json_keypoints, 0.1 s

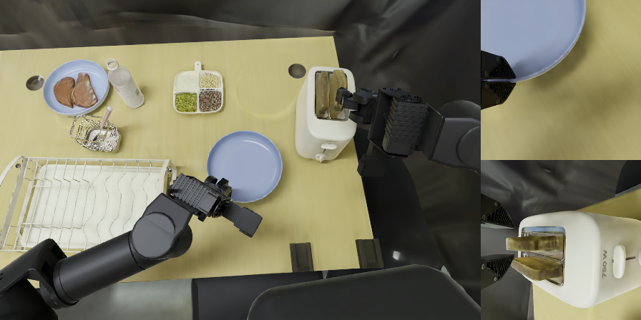R 521 -207 242, 70 -5 -71, 8 100 1, 35. L 324 104 78, 20 -18 -96, -80 54 -26, 4. Camera 154 73 844, 33 -2 -94, -6 -100 0
{"right": {"points": [436.2, -201.0, 326.8, 518.4, -234.1, 241.5, 523.0, -179.6, 242.2]}, "left": {"points": [300.2, 125.4, 193.4, 314.2, 110.5, 74.6, 333.3, 97.6, 80.8]}}

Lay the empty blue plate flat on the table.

{"right": {"points": [438.7, -198.7, 325.4, 521.4, -231.9, 240.6, 525.4, -178.3, 240.5]}, "left": {"points": [299.3, 122.7, 191.4, 316.1, 107.9, 73.1, 332.0, 97.0, 78.4]}}
